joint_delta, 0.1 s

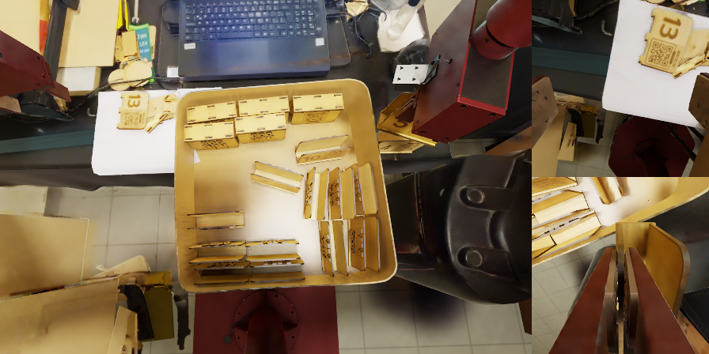R joints 41 71 7 -91 96 99 1, 527 -212 214, -1 0 -100, 95 -32 -1, 2. L joints -20 57 -30 -112 -74 114 -84, 573 370 180, 20 5 -98, 25 -97 0, 74. Base. Head 0 78. Camera 358 1 558, 21 -1 -98, -1 -100 0

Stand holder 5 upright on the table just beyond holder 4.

R487470504550478505285498 B500500500 E500500
